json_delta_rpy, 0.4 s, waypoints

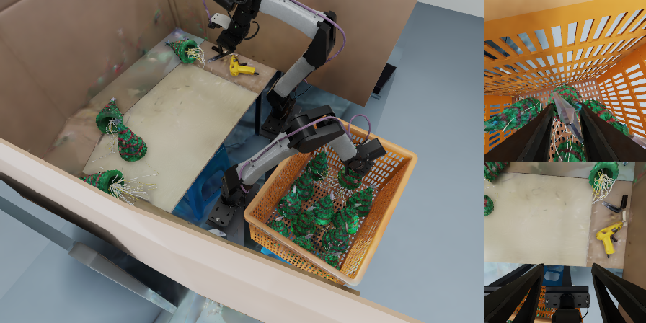R 229 -209 271, 41 0 -91, 0 -100 0, 62. L -361 -185 -36, -20 -60 -78, -95 32 -1, 34. Camera -235 586 968, 24 -48 -85, -89 -45 0

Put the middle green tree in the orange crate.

{"right": {"position": {"x": 0.0, "y": 0.0, "z": 0.3}, "grip": 0.70}, "left": {"position": {"x": 0.1, "y": 1.6, "z": -3.2}, "rotation": {"roll": 0.2, "pitch": -0.2, "yaw": -0.1}, "grip": 0.00}}
